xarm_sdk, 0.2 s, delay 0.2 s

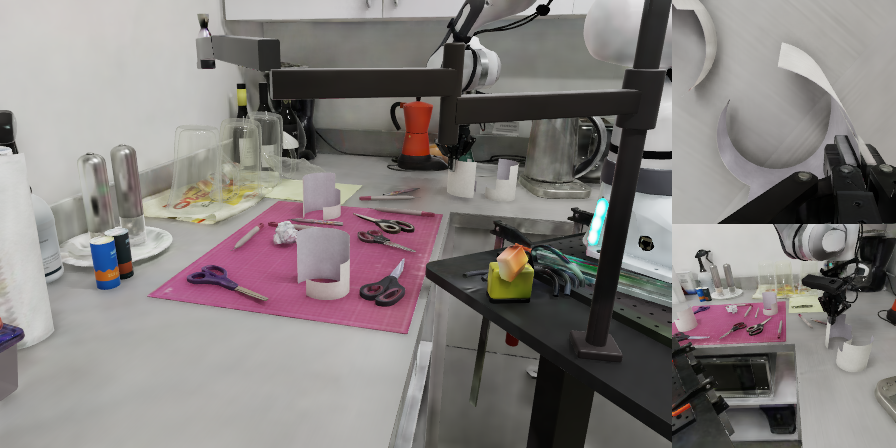R 650 -139 88, 0 1 -100, 5 100 1, 3. Camera -506 759 413, 86 -40 -33, -42 -91 0
arm.set_servo_cartesian([649.7, -138.5, 87.7, 179.7, -0.3, 177.2])
arm.set_gripper_position(29)

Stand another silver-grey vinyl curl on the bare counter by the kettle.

arm.set_servo_cartesian([660.1, -141.1, 79.7, 180.1, 0.2, 177.9])
arm.set_gripper_position(5)
